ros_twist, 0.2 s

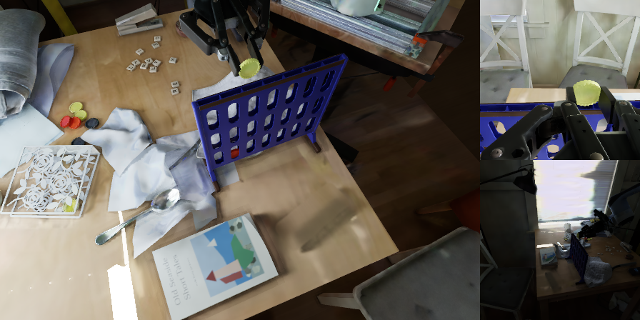R 655 24 275, 50 79 -36, 84 -54 -2, 31. Camera 899 184 535, -38 -27 -88, -57 82 0

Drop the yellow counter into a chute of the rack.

twist: {linear: {x: 0.003, y: 0.000, z: -0.017}, angular: {x: -0.01, y: -0.01, z: 0.02}}
gripper: {position: 0.000}
